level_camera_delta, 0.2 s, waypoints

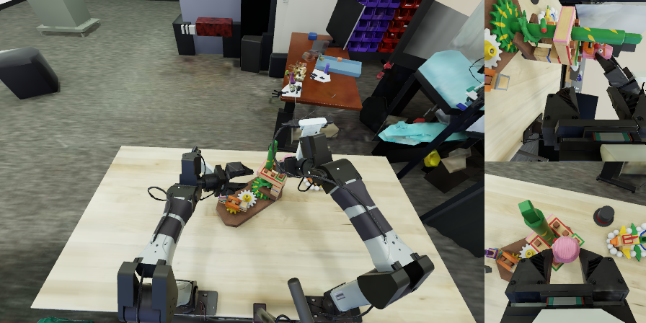R 184 591 469, -17 71 69, 98 2 22, 46. L 26 596 410, 91 26 33, 25 -97 8, 57. Camera 865, 2 78 63, 100 -2 0

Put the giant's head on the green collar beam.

R498508502498500499454 L500500500499500500501
